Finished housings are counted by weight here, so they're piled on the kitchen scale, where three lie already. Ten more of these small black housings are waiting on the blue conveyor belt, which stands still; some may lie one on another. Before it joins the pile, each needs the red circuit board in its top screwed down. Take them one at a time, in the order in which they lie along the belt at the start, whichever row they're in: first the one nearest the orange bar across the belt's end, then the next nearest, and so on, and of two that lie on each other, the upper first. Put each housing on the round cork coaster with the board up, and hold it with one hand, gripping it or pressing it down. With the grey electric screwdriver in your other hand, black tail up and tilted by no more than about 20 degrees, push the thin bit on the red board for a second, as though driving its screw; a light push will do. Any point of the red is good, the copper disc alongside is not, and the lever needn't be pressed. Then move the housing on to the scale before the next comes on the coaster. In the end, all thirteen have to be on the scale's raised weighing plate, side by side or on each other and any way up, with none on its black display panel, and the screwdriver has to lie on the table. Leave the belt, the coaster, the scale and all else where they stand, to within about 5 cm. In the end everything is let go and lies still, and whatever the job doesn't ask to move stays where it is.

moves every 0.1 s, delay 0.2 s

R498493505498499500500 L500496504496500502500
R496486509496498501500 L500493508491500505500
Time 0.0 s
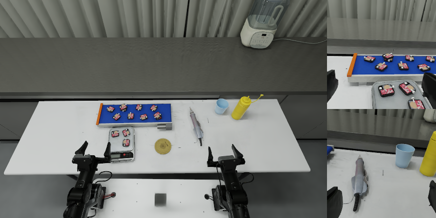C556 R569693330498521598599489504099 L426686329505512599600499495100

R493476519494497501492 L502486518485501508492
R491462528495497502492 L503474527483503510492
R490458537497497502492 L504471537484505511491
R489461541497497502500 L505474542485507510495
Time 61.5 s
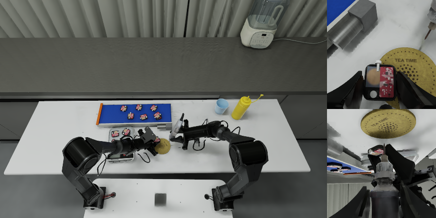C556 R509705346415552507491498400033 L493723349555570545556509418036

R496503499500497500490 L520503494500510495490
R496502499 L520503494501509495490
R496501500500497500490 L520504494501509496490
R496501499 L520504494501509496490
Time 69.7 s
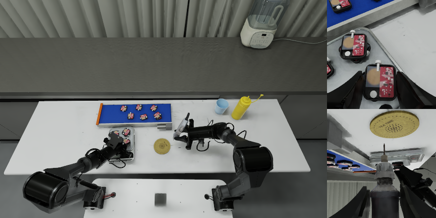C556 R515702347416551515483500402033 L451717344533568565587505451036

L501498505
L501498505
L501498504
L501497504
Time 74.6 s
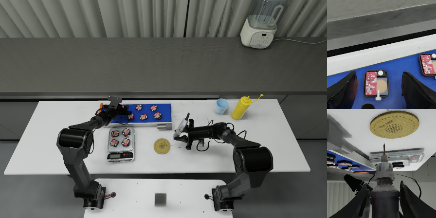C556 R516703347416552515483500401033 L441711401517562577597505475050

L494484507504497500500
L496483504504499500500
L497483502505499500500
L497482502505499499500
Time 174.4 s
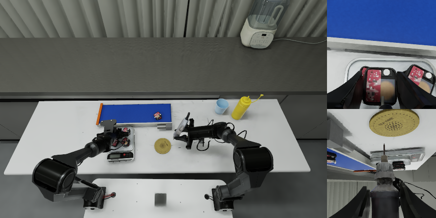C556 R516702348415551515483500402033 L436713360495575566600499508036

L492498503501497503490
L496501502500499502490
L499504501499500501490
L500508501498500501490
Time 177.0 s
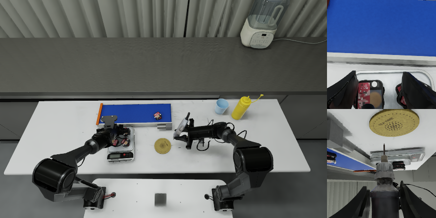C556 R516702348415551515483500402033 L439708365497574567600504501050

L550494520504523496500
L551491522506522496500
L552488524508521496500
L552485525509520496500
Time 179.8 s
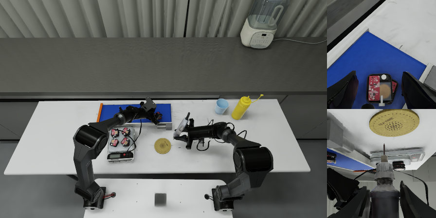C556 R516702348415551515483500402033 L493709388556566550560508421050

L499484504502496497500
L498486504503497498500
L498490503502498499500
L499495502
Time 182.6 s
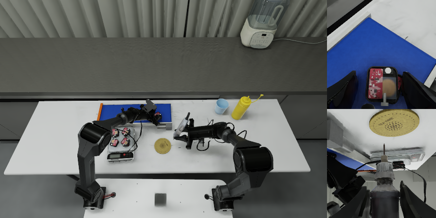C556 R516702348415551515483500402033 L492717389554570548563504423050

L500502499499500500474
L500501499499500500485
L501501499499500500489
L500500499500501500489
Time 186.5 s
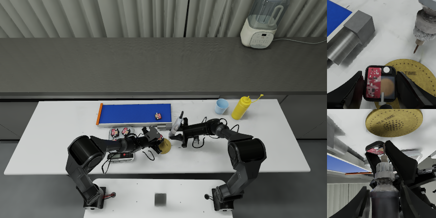C556 R509705349415552506491498400033 L497721352555569547556511418036

R496502499 L512507489498509495490
R497500498499498500490 L511508490498507495490
R497499499 L511508490498506496490
R497498499500498500490 L511509490498505497490
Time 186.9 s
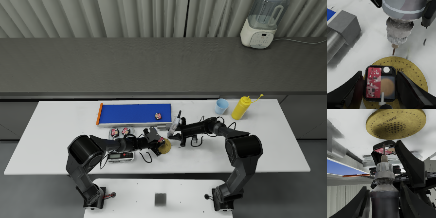C556 R508707350415552504493496400033 L498722349560569541550508414036

R497499499 L511509489498505497490
R497499499499498500490 L511510488498506497490
R498499498 L510509489498505497490
R499499498 L511507492499505496490
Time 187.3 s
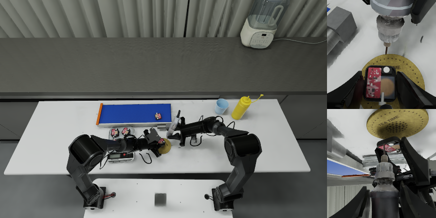C556 R507707351415552503494496400033 L498724348560570539549507413036

R500498497 L511505493499505496490
R500498497 L511504494499505496490
R500497497 L510504494499504496490
R501497497 L510504494499504496490
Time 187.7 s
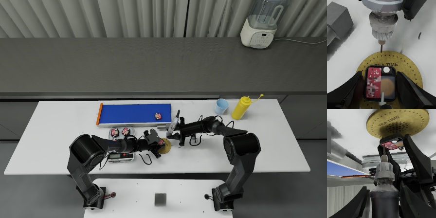C556 R506708351415552503494496400033 L498725347560570539548507413036

R501497498 L509502496500503496490
R500497499 L507500497500503497490
R500497500 L505499498
R500497500 L502499499
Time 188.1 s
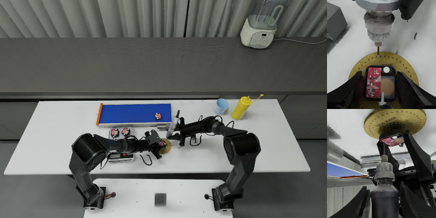C556 R506708350415552501495495400033 L500726346563569536546505411036

R500498500
hold
hold
hold
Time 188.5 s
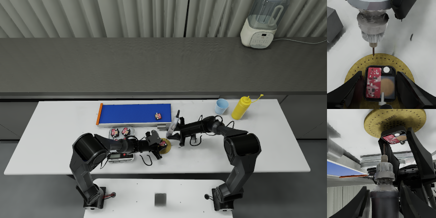C556 R506707350415552502495496400033 L501726346563569535545504411036

hold
R495503498500498500490 L500502500
R490505495499496500490 L500505500499500501490
R488510495498495499490 L500508500
R489514497497496499490 L500508500499500502490
R493515498497497499490 L500505501
R497514500497499499490 L500502501
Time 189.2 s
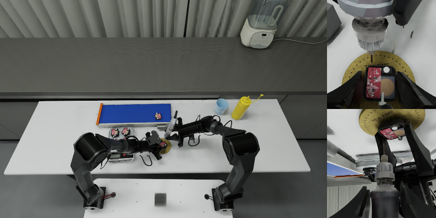C556 R503708349415552497500495400033 L501728345563570534545503411036

R499513502497500499490 L500502501
R499511502497500499490 L500502501500500501490
R499511503497500499490 L500502501
R499512502497500499490 L500502501
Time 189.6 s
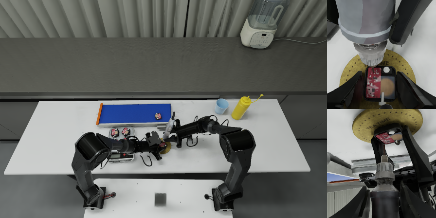C556 R502711348415553494501492400033 L501728345563570534545504411036

R500512502497500499490 L500502501
R500509501 L500502501
R500507501 L500502501
R500506500
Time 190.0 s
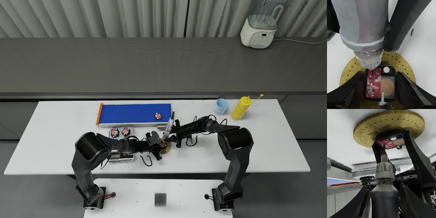C556 R502713349415553493502490401033 L501728345563570534545503411036

R501507500
R501507500
R501506500
R501506500
R501506500
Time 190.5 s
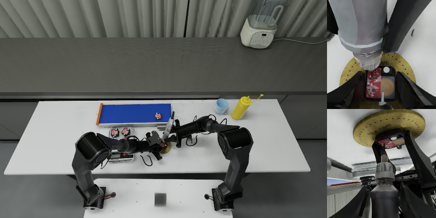C556 R502713349415552493502490401033 L501728345562570534545503411036

R501505500
R501505500
R501505500
R501505500
R501504500
R501504500
R501504500
R501504500
R501504500
R501504500
R501504500
R501504500
R501504500
R501504500
R501504500
R502489498504501500490
R502475496508501501490
R510465496508503501490 L499494500501500499490
R515455496507505502490 L498488499502499498490
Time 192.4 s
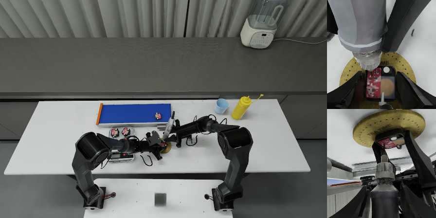C556 R502713349415553495500491400033 L501728346562570534545504411036

R523459496505508503490 L492476499504498496490
R531467498504511503490 L488464499506497494490
R531480498504511503490 L477463500505493495490
R527488498503509502490 L467469501503489496490
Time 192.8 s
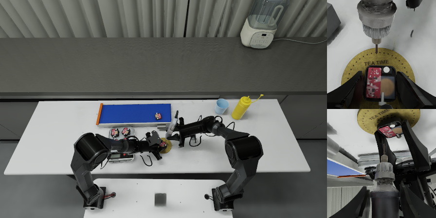C556 R508704348416554505492497400033 L500725345563569536545505411036

R519493499503506502490 L458476502500486497490
R513494501503505503490 L456479501499484497490
R507492501503503503490 L456479501499483497490
R503490502503502503490 L456480500500483497490
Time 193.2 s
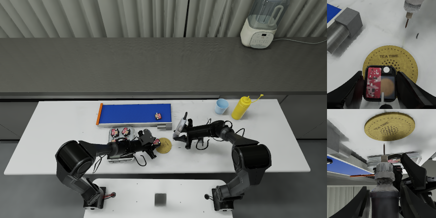C556 R516704347417554512485498401033 L489716345559567545555507417036

R501489502503502503490 L456482500501482497490
R501489502503502503490 L456483499501482497490
R501489502502501503490 L455485500501482497490
R501489502502501502490 L455486500502483497490
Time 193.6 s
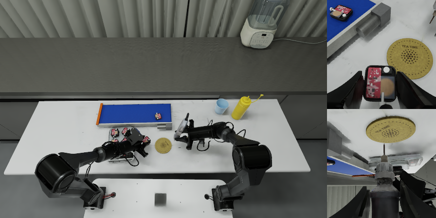C556 R516705347417553513484499401033 L475710345551565556569507428036

R500490501 L454490499502483497490
R499492500 L454492498502483497490
R499495500 L454496498502482498490
R499497500 L455499498502483498490
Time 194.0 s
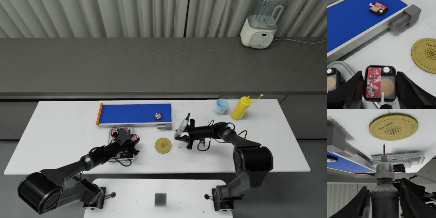C556 R517703348416553515483501402033 L461706346541563567582508443036

R499498501 L455504499501483499490
R500498501 L456507499500483499490
L470506499500488499490
L478512498498491498490
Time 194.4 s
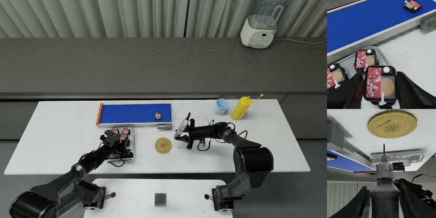C556 R517702348416552515483500402033 L446706346527561574591508460036

L482515498496492498490
L483517499495492498490
L489514499496495498490
L491513499496496498490
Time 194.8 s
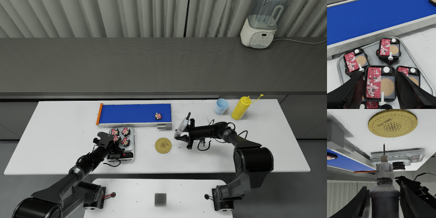C556 R517702348416552515483500402033 L439709345519563575595508469036

L492512499497496498490
L492512499496496499490
L493511498496497499490
L495509499497497499490
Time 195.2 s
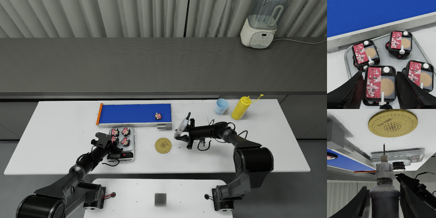C556 R517702348416552515483500402033 L436711345516565574596507473036

L497507499498498498490
L499506499
L500506498
L501506498
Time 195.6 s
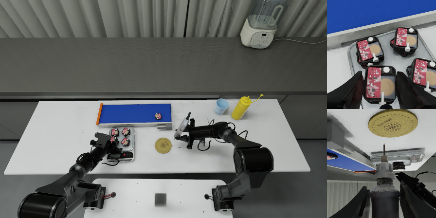C556 R517702348416552515483500402033 L435712345514566574597507475036

L500506498
L500504499
hold
L501504500498500500490
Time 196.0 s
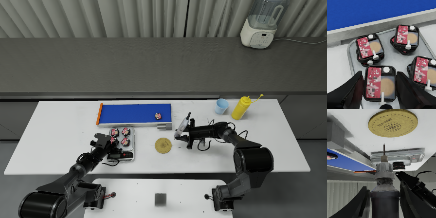C556 R517702348416552515483500402033 L435713345515566573597506475036

L500507500497500500490
L500506500497500500490
L500505501
L500503501498500500490
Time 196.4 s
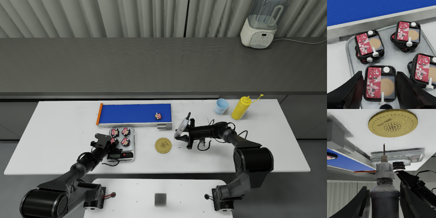C556 R517702348416552515483500402033 L435715345515569571597504476036

L500501501499500501514
L500500501499500501508
L499500501500500501505
hold
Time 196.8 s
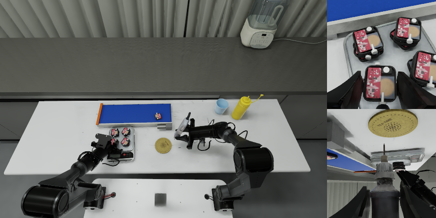C556 R517702348416552515483500402033 L435716345515569570597504476045

hold
hold
hold
hold
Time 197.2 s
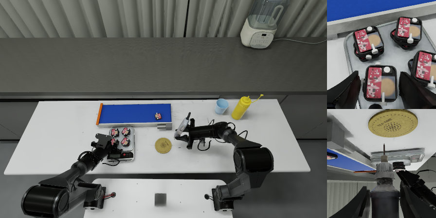C556 R517702348416552515483500402033 L435716345515569570597504476044

hold
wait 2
L500490500504500500500
L500481501508500499500
L511477508507502497506
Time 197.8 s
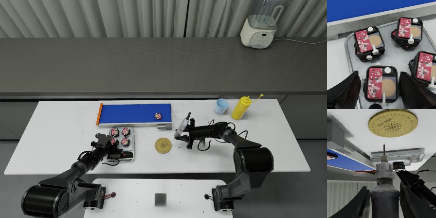C556 R517702348416552515483500402033 L434716345514569571597505476044

L521478515503504495506
L529483520498502493500
L533487523494499492500
L533493523490494493500
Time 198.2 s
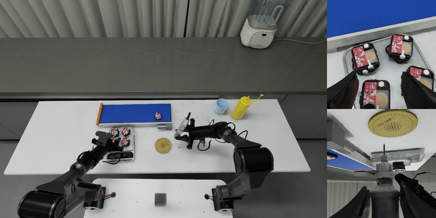C556 R517702348416552515483500402033 L440709349519565574596501474050

L532496523487490495500
L531496522489489499500
L530496522492489502500
L528494523496489505500
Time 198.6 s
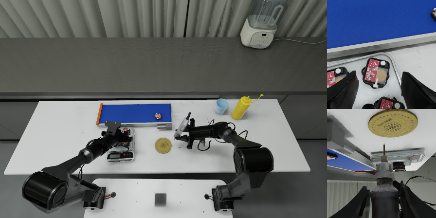C556 R517702348416552515483500402033 L452707357519573566598492481050

L527493524499489507500
L525492524502488506500
L523490525505488506500
L522488526507487506500
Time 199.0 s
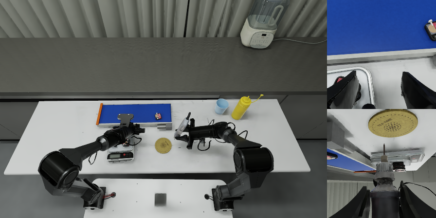C556 R517702348416552515483500402033 L464707365510577564600494492050

L521486526508487506500
L520484527509487505500
L518481527510487504500
L518479528510487503500
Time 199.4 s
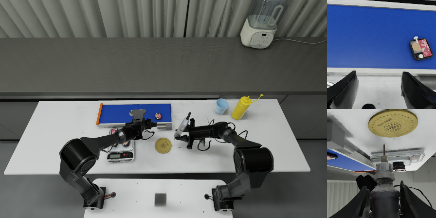C556 R517702348416552515483500402033 L477708373501575566600495503050

L517477526511488503500
L507477519509491504500
L503477516509492504500
L501475516509493504500
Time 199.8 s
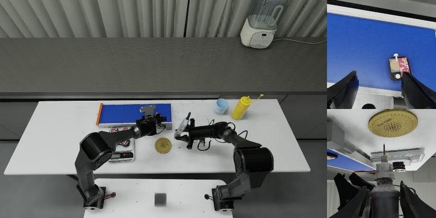C556 R517702348416552515483500402033 L487708380495572569599494513050

L501475515508493503500
L499474513508493503500
L495473510507494503500
L493473508507494503500
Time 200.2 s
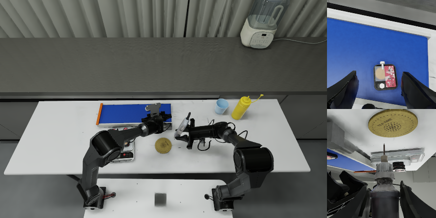C556 R517702348416552515483500402033 L492709384493570571598493517050

L492473507507494503500
L493473507507494504500
L493473508507494504500
L493472508507494503500
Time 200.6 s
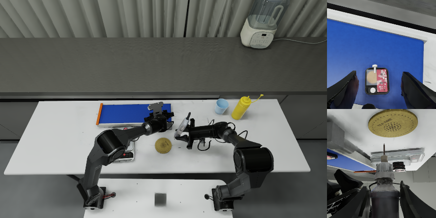C556 R517702348416552515483500402033 L495710386491570571598492520050

L492472507507494503500
L489471505507495503500
L487470503507496504500
L486469503507496504500
